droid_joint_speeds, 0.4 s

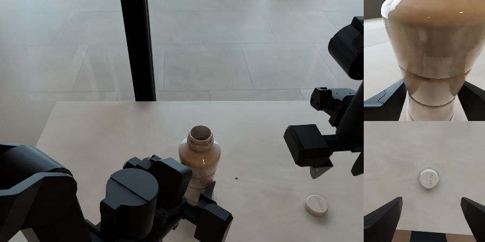R joints 5 107 78 -60 0 0, 340 -217 107, 1 1 -100, 8 -100 -1, 65. L joints -34 121 28 77 0 0, 355 4 68, 78 -55 -29, -57 -82 0, 51. Camera 62 28 491, 72 0 -70, 0 -100 0

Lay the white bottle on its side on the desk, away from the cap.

[0.00, 0.00, 0.00, 0.00, 0.00, 0.00, 0.25, -0.01, 0.01, 0.00, 0.02, -0.01, -0.01, 0.91]
